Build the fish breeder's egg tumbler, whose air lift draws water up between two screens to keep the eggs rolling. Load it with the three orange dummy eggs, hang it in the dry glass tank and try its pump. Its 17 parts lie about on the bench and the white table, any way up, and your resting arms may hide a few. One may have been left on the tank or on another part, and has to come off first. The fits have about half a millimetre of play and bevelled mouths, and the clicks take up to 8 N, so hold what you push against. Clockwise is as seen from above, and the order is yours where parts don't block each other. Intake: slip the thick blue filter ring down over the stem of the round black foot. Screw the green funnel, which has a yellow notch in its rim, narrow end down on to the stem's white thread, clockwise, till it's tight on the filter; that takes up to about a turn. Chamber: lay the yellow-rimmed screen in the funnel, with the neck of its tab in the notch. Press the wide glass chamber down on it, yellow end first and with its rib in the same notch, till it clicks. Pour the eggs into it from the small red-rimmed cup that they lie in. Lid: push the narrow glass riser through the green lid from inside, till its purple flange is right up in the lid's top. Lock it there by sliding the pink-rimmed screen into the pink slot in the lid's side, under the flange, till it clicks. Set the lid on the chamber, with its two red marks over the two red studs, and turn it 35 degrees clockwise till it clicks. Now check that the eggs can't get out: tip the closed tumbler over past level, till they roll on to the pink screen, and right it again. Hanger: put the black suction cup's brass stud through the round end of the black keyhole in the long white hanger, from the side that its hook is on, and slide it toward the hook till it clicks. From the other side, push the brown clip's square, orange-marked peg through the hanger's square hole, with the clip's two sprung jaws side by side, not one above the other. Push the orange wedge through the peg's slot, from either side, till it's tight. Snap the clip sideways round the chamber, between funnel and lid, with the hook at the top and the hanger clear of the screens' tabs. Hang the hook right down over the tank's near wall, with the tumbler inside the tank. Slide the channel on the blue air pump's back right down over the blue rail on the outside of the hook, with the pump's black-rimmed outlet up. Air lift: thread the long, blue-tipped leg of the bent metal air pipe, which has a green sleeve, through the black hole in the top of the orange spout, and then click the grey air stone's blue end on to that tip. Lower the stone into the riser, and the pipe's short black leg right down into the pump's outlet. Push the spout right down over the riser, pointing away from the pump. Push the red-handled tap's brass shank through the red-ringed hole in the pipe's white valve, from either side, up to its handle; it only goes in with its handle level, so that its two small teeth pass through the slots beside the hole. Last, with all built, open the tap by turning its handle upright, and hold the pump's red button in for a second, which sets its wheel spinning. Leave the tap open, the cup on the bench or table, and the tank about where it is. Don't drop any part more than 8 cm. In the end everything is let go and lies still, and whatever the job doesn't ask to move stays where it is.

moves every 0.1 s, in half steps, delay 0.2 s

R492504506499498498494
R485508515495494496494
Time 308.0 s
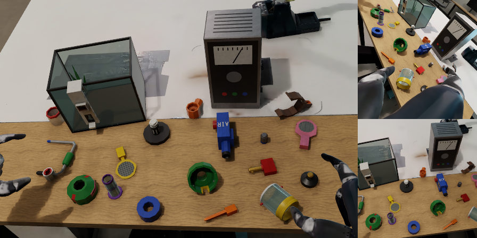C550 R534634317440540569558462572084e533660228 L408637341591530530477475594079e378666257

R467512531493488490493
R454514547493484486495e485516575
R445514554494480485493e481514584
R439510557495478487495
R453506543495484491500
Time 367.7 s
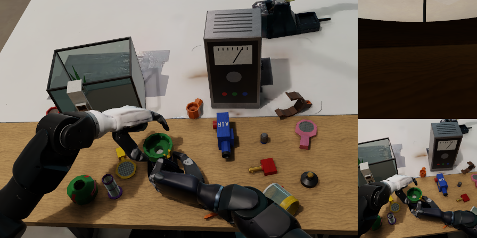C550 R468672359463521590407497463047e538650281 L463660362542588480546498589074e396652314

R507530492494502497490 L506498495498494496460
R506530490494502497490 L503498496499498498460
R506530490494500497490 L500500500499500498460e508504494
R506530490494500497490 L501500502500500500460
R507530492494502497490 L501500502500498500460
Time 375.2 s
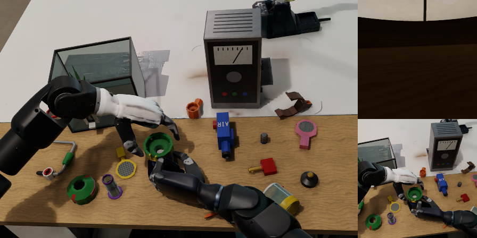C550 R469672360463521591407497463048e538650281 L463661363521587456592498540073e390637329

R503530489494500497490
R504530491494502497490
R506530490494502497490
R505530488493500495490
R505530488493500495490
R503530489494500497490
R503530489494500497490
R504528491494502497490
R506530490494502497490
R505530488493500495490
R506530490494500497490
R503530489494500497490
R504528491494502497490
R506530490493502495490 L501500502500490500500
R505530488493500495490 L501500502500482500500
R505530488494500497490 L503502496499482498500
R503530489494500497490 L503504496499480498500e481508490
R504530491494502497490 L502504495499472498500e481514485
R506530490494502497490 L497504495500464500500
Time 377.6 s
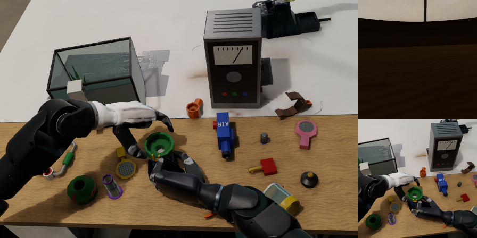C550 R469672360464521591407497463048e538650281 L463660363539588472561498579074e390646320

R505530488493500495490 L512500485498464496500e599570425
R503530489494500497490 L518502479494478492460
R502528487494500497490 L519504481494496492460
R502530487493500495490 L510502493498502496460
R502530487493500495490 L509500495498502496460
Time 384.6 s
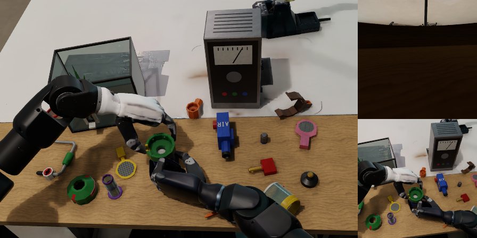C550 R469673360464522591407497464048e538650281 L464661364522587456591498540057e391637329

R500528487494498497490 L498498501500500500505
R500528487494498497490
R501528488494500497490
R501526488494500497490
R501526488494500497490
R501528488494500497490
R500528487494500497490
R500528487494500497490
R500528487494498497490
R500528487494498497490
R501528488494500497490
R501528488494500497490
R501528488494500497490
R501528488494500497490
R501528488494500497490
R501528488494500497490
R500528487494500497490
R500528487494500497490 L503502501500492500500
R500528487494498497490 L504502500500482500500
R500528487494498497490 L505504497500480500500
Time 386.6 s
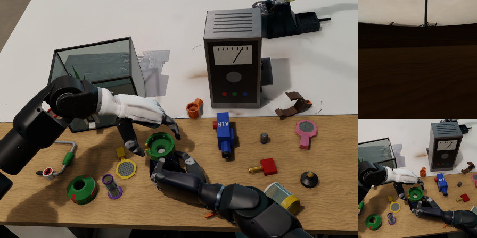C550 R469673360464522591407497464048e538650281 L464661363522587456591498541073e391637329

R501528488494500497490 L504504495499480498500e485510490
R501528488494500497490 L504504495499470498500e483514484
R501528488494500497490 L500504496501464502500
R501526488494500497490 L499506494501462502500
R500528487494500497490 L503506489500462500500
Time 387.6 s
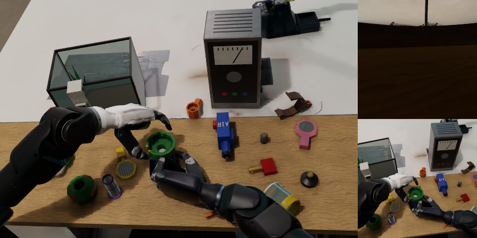C550 R469673360464522591407497464048e538650281 L463661364541589479550498587074e391648319

R500528487494500497490 L520502483495496494460
R497528486494498497490 L510502493498500496460
R496528484494498497490 L509500495499500498460
R496528484494498497490 L509498495501500497460
R497528486494498497490 L508500498501518497490
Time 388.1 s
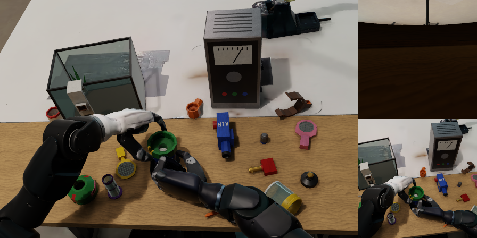C550 R470673360465522591406497465048e539650281 L464661362545588481541498591059e400654312

R496528484494496497490 L507502501499534498490
R495528482494496497490 L504502500498542501490
R495528482494496497490 L504502500498542501490
R495528482494496497490 L504502498498542501490
R495528482494496497490 L504502498498542501490
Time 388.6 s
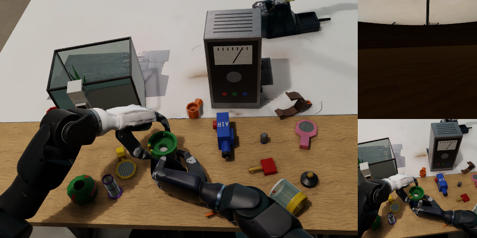C550 R470673361466522591406497466048e539650281 L464661363541587473560497580059e397651315

R496528484494498497490 L504500498500542500490
R496528484494498497490 L504500498501542502490e478450548
R496528484494498497490 L504500498499542503490e480442551
R496528484494498497490 L500502500500544504490
R497528486494498497490 L502502499499526503490
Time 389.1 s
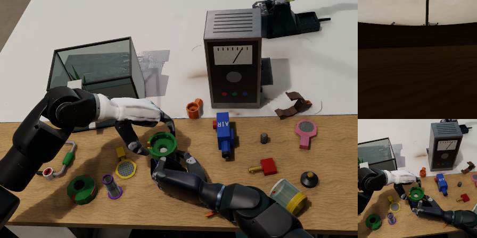C550 R470673360465522591406497465048e539650281 L464661364527587459586497551059e393642325

R497528486494498497490 L501502497499508503490
R497528486494498497490 L501502497500502500524
R497528486494498497490 L501502497500502500524
R497526486494498497490 L500502496500502500516e493494504
R497526486494498497490 L497500499501500502505
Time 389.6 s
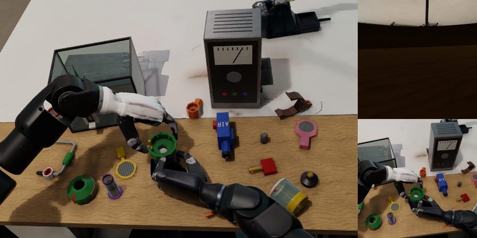C550 R470673360465522591407497465048e539650281 L465662364521587456592498540071e393637329

R497528486494498497490 L494500505
R497526486494498497490 L494498505
R497526486494498497490 L497498504
R497526486494498497490
R497528486494498497490
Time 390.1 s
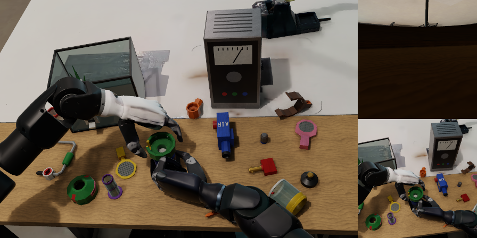C550 R470673360465522591407497465048e539650281 L465663363520587455592499540073e392637329

R497526486494498497490
R497526486494498497490
R497528486494498497490
R497526486494498497490
R497526486494498497490
R497526486494498497490
R497526486494498497490
R497526486494498497490
R497526486494498497490
R497528486494498497490
R497526486494498497490
R497526486494498497490 L500500500499492498500
R497528486494498497490 L499500498500484500500
R497526486494498497490 L498504496500480500500
R497526486494498497490 L496510493498480501500e479512486
R497528486494498497490 L495510491497472499500e478518480
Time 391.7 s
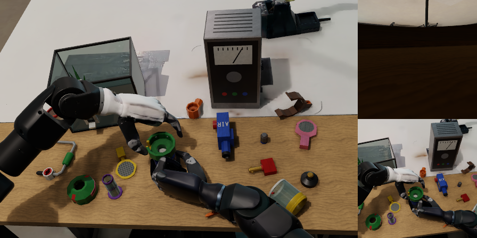C550 R470673360465522591407497465048e539650281 L465661364525587458588498548073e391638328

R497526486494498497490 L495508491498464501500
R497526486495498498490 L498510488498462501500
R497526486494498497490 L501508486497462499500
R498526488494500497490 L505508484497462499500
R498528488494500497490 L507508483497462499500
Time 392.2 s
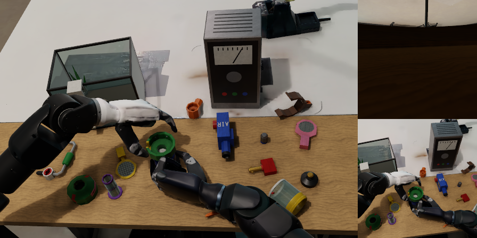C550 R470673360464522591407497464048e539650281 L464661364537588469567498574074e390644322

R497526486494498497490 L509506482496464497500e559556444
R497526486494498497490 L510504484496464497500e593570424
R497528486494498497490 L517506480494480492460
R498526488494500497490 L518506479494496492460
R494528485494498497490 L508506489496500497460
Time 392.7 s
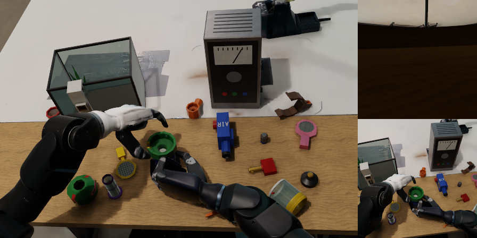C550 R470673360465522591406497465048e539650281 L464661363544588483542497591066e398653314

R494528485494498497490 L509506491497502499460
R494526485494498497490 L507506492497502499460
R494526485494498497490 L505506493497518499490
R494526485494498497490 L506506495498536501490
R493528483494496497490 L504506498496544502490
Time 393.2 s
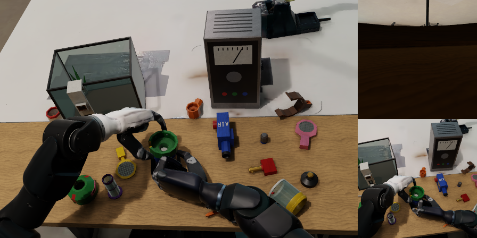C550 R470673361466522591406497466048e539650281 L465661363546587482544496590058e400654313

R492528481494496497490 L503508496496544502490e477474533
R492526481494496497490 L502506495496542502490
R493526483494496497490 L502508495497544504490
R493528483494496497490 L502508495497544504490
R493526483495496498490 L500508496497544504490e478450548
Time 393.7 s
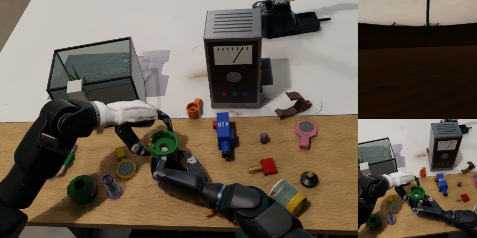C550 R470673361466522591406497466048e539650281 L465660364536587467573496568058e395647320

R493526483495496498490 L500508496497542504490e479444550
R494526485494498497490 L498508496498544505490
R495526487494498497490 L500508496498526505490
R495528487494498497490 L500508496498508505490
R495528487494498497490 L496508493500504504525
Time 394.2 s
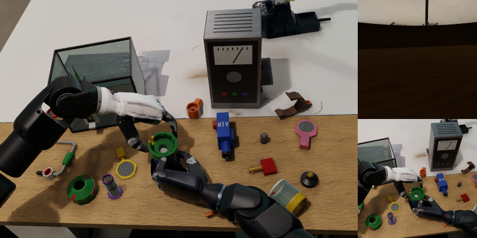C550 R470673360465522591406497465048e539650281 L465660365523587457591496541058e392638328

R494528485494498497490 L496510493499504503525
R494526485494498497490 L496508493499502503518
R495528487494498497490 L497502499498500501505
R495528487494498497490 L496502502
R495526487494498497490
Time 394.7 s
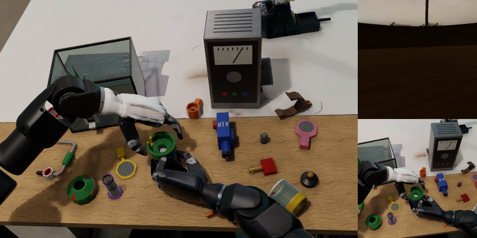C550 R470673360465522591407497465048e539650281 L465662364521587456592498540073e393637329

R495526487494498497490
R495528487494498497490
R495526487494498497490
R495526487494498497490
R495526487494498497490
R495526487494498497490
R495526487494498497490
R495526487494498497490
R495526487
R495526487
R495526487
R495526487
R495526487
R495526487
R495526487 L502500499500490500500
R495526487 L504500500500482500500
R495526487 L504502500502480499500
R495526487 L504506498500480500500e482508491
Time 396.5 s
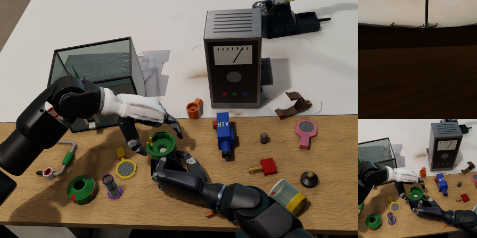C550 R470673360465522591407497464048e539650281 L465661364523587457589499545073e392638328

R495526487 L504506495500472500500e481514485
R495526487 L501504497503464501500
R495526487 L501504493502460499500
R495526487 L505504488499460498500
R495526487 L509504486499462498500
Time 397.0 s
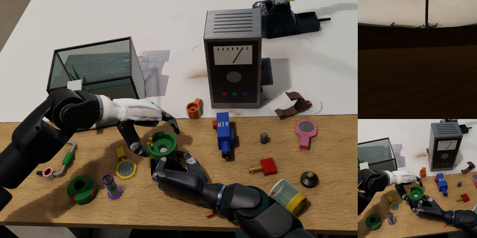C550 R470673360465522591407497465048e539650281 L465662364534588466573499569074e391643324

R494526485 L510504485499464498500
R495526487 L511500487501462497500e552550452
R494526485495498498490 L514498488500462496500e588562431
R494526485 L517498484496478493460
R494526485494498497490 L519500485496494493460
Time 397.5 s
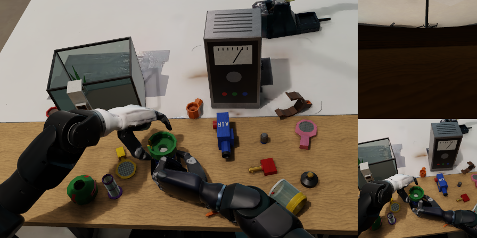C550 R470673360465522591406497465048e539650281 L464662364541589480547498588074e395650317

R492526481495496496490 L510498497500498496460
R492528481495496496490 L508498498501500497460
R492526481495496496490 L509496500501500497460
R492526481494496497490 L508496503501516497490
R492526481494496497490 L506498503501534497490
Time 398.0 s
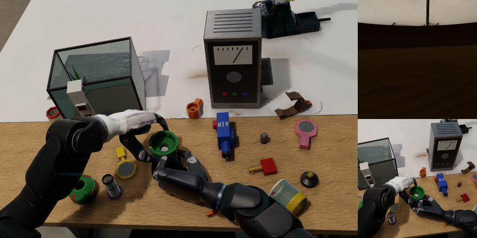C550 R471673361466522591406497466048e539650281 L465662362544588481541499591060e400654313

R490526481494496497490 L502500504500542500490
R490526481494496497490 L501500502501542502490e478474532
R489526479494496497490 L502502499501542502490e477470534
R489526479494494497490 L500502500499542503490
R487526480496494497490 L500502500499542503490
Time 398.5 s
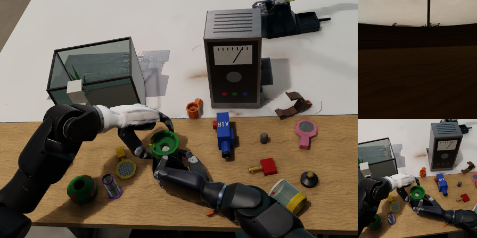C550 R471673361467522592406497467048e539650281 L466662363538587468568498573060e396649318

R487526480496494497490 L500502500501542502490
R488526481494496497490 L501500502501542502490e485444549
R489526483494496497490 L501500502501542502490e488436554
R489528483494496497490 L498502501500526504490
R488526481494496497490 L498500501500508504490
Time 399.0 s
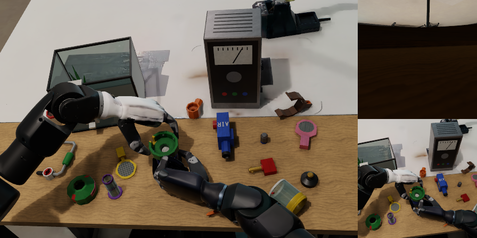C550 R471673361466522591406497466048e539650281 L465662365524587456590497544060e393640327

R489526483494496497490 L497502499501502502523
R489526483494496497490 L497502499501502502523
R488526481494496497490 L497502499501502502516
R489526483495496498490 L496500502500500500505
R489526483495496498490
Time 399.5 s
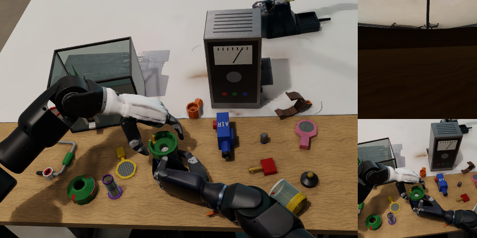C550 R471673361466522591406497465048e539650281 L466663364521587455592499540073e393636330

R492524484495498498490
R492526484495498498490
R492526484495498498490
R493526486495498498490
R493526486494498497490
R493526486494498497490
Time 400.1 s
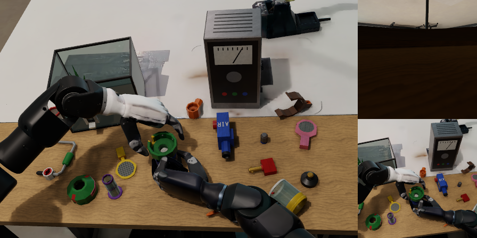C550 R471673360465522591407497465048e539650281 L466663364521587455592499540073e393636330

R493526486494498497490
R492526484495498498490
R492526484495498498490
R493526486495498498490
R493526486495498498490
R493526486494498497490
R493526486494500497490
R493526486494500497490
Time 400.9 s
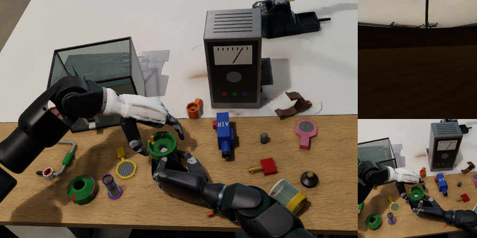C550 R471673360465522591407497464048e539650281 L466663364521587455592499540073e393636330

R492526484495498498490
R492524484495498498490
R492524484495498498490
R492526484495498498490 L499500498500492500500
R492524484495498498490 L499500498501484502500
R493524486495498498490 L498502496501480502500
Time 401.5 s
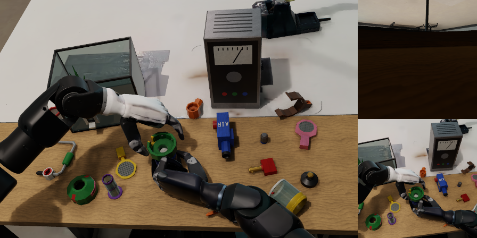C550 R470673360465522591407498465048e539650281 L466662364522587455591499542073e392637329

R493526486495498498490 L497504495500478500500e479510486
R493524486495498498490 L501504493499470498500e479518482
R493524486493498499490 L499504494500464500500
R493526486493498499490 L502504490500462500500
R493526486495498498490 L503504489500462500500
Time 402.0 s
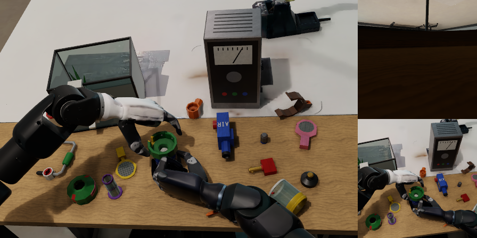C550 R470673360465522591407498465048e539650281 L465662364532587463578499563074e390641326

R493526486495498498490 L507504487499462498500
R493526486495498498490 L509504486499462498500
R494526485495498498490 L509500486499462498500e556554448
R493526486494498497490 L510498488501464497500e591568427
R493526486494498497490 L517498484496478493460
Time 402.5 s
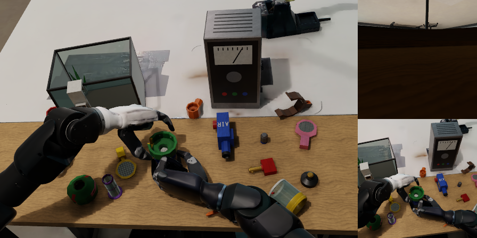C550 R470673360465522591407497465048e539650281 L464662364540589478550498586074e393648319

R494526485494498497490 L518502484494494492460
R492526484494498497490 L509500495500500496460
R492526484494498497490 L507498496501500497460
R491526482494496497490 L508498498501500497460
R491526482495496498490 L507498501501516497490
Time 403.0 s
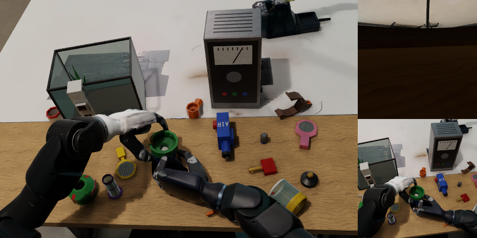C550 R471673361466522591406497466048e539650281 L466662362545587481541499591058e401654312

R491526482495496498490 L505498502502534499490
R490526481495496498490 L503500501500542500490
R490526481494496497490 L503500501498542501490e479474534
R491526482494496497490 L504502498498542501490
R491526482494496497490 L504502498498542501490
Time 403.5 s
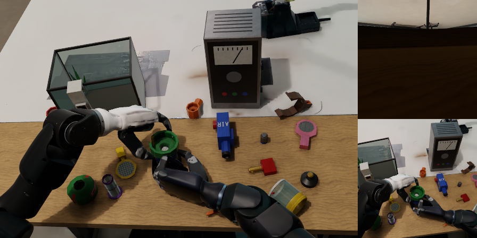C550 R471673361466522591406497466048e539650281 L465662363540587471563498578058e397651316

R491526482495496498490 L504500498499542503490
R491526482495496498490 L502500499501542502490e480448549
R491526482495498498490 L502500499500542500490e480442551
R492526484494498497490 L501502502499542503490
R492526484494498497490 L501500502500526504490
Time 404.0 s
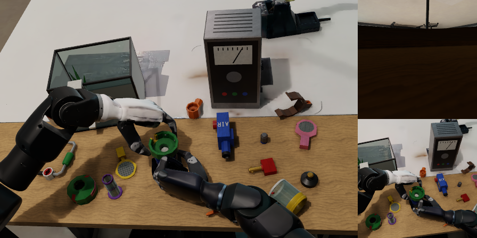C550 R471673361465522591406497465048e539650281 L465662364527587458586497550058e394642325

R491526482492498497490 L503498501501508502490
R491526482495498498490 L501498497501502502525
R491524482495496498490 L500500496501502502525
R492524484495496498490 L501502497500502500516
R492524484495498498490 L497502499500500500505
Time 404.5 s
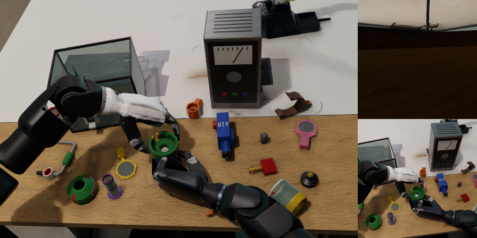C550 R471673360465522591406498465048e539650281 L466663365521587456591498540071e394637329

R494524485495498498490
R494524485495498498490
R493524486495498498490
R493524486495498498490
R494524485495498498490
R494524485495498498490
R493524486495498498490
R493524486495498498490
R494524485495498498490
R494524485495498498490
R493524486495498498490
R493524486495498498490
R494524485495498498490
R493524486495498498490
R493524486495498498490
R494524485495498498490
R494524485495498498490 L502500499500484500500
R494524485495498498490 L503500496498466501500
R494524485495498498490 L500502491500460500500
R493526486495498498490 L501504488499462498500e484530470
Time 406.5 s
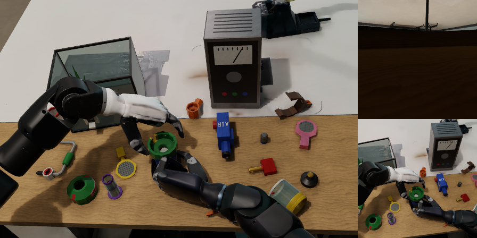C550 R470673360465522591407498465048e539650281 L466662365525587459586499551073e393639327

R493526486495498498490 L506504486498464496500e492528472
R494526485493498499490 L503506489500462500500
R494526485493498499490 L505506488500462500500
R493526486494498497490 L509506486499464498500
R493526486494498497490 L509502486499464498500
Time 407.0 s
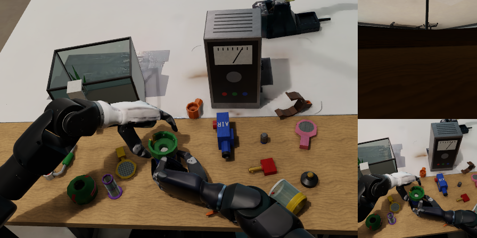C550 R470673360465522591406497465048e539650281 L465662364539588472561499579074e393647320

R492526484494498497490 L510500488499464498500e579556436
R493526483494498497490 L514500488497480495460
R492526484495498498490 L518502484495496491460
R490526481495496498490 L508502494499500498460
R490526481495496498490 L507500496500502500460
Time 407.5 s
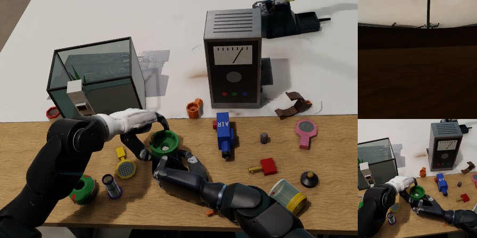C550 R471673361466522591406497466048e539650281 L466662362545587481541498591058e401654312

R490526481495496498490 L509500495499502498460
R490526481495496498490 L506502499500518500490
R490526481495496498490 L505502502500534500490
R490526481494496497490 L503504501498542501490
R490526481494496497490 L503504501498542501490
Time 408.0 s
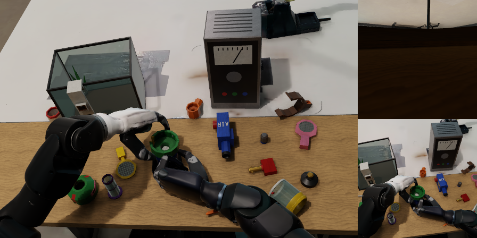C550 R471673361466522592406497466048e539650281 L466662363543587477550498586058e400653313

R489526479494494497490 L504504498498542501490
R489526479494494497490 L504502498498542501490
R490526481494496497490 L502502499498542501490
R490526481494496497490 L504502500498542501490e480450549
R490526481495496498490 L503502501499542503490e482442552
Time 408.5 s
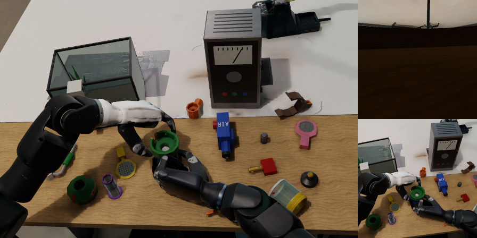C550 R471673361466522591406497466048e539650281 L466662364532587463578498562058e395646322

R488526481495496498490 L500502500502544504490
R488524481495496498490 L502500499501526502490
R491526482495496498490 L502500499499508503490
R489526483495496498490 L499502498499502503525
R489524483494496497490 L501502497498502501525
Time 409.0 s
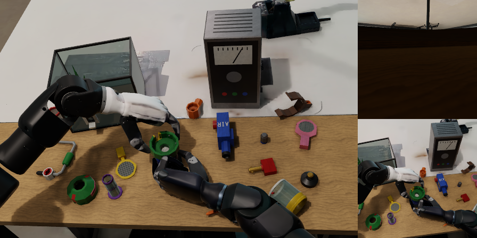C550 R471673361466522591406497466048e539650281 L466662365522587456591498541058e394637329

R489526483494496497490 L501504497498500501517
R492526484495498498490 L498500501500500500505
R492524484 L496500502
R492524484495498498490 L496500502
R491524482495498498490
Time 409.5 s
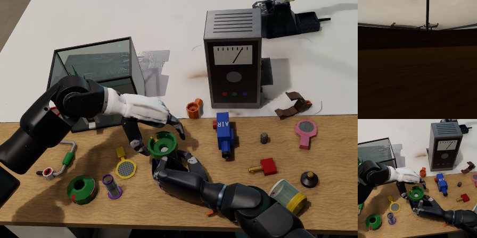C550 R471673361465522591406497465048e539650281 L466663364521587455592499540073e394637329

R492526484495498498490
R492526484495498498490
R492524484495498498490
R492524484495498498490
R492526484495498498490
R492526484495498498490
R492526484495498498490
R492526484494498497490
R492526484494498497490
R492526484495498498490
R492524484495498498490
R492524484495498498490
R492526484495498498490
R495512491497498499490
R500500500500500500490
R499502498500500500520
R498504496498500501520
R498506496498500501515
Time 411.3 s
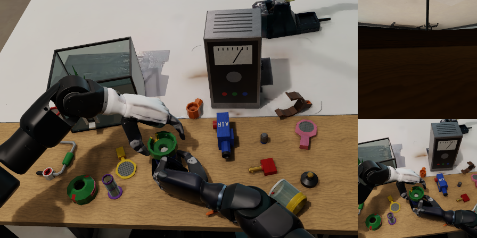C550 R471673360465522591406497465048e539650281 L466663364521587455592499539073e394637329

R498506496500500500505
R498506496
R498508496
R498506496
R498500496
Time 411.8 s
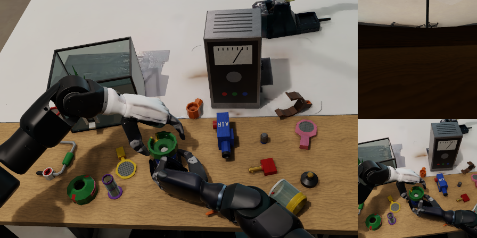C550 R470673361465521591406497465057e539650281 L466663364521587455592499539073e394637329

R498494496
R499496498
R503496501
R503496501
R503496501
R503496501
